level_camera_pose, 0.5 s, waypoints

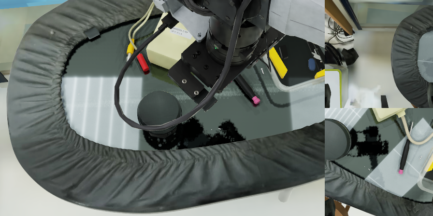R 46 536 268, -4 99 11, 72 -5 69, 98. L -378 395 260, -4 87 49, 100 -1 9, 98. Camera 700, -6 93 37, 100 7 0
R512634317496599511572495569098 L405599315496587549600499509098

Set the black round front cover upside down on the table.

R487648314502600500554499584098
